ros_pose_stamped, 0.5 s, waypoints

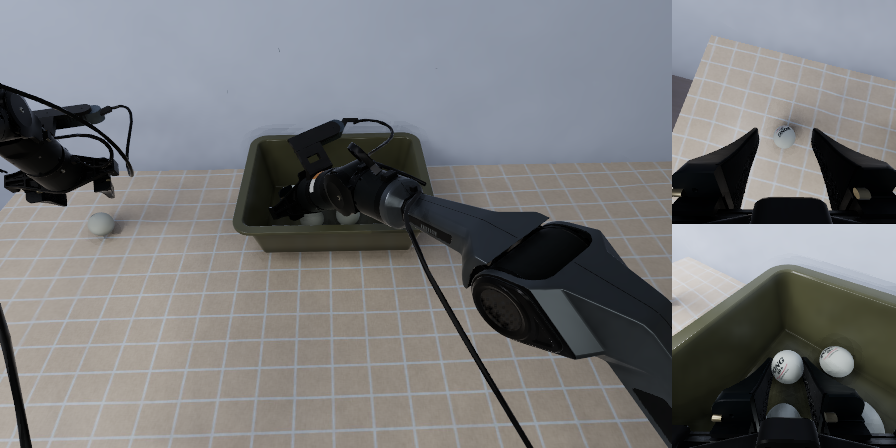R 548 106 32, 61 45 -66, 59 -80 0, 39. L 507 437 83, 42 12 -90, 26 -97 -1, 65. Camera 15 23 519, 69 2 -72, 0 -100 -2
right_pose: {position: {x: 0.5478, y: 0.1057, z: 0.0315}, orientation: {x: -0.864, y: -0.286, z: -0.394, w: 0.128}}
right_gripper: {position: 0.0388}
left_pose: {position: {x: 0.5074, y: 0.4368, z: 0.0832}, orientation: {x: -0.966, y: -0.127, z: -0.224, w: 0.035}}
left_gripper: {position: 0.0649}

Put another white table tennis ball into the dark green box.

right_pose: {position: {x: 0.5464, y: 0.1095, z: 0.0389}, orientation: {x: -0.863, y: -0.287, z: -0.396, w: 0.128}}
right_gripper: {position: 0.0345}
left_pose: {position: {x: 0.5035, y: 0.4379, z: 0.0707}, orientation: {x: -0.968, y: -0.130, z: -0.213, w: 0.029}}
left_gripper: {position: 0.0656}
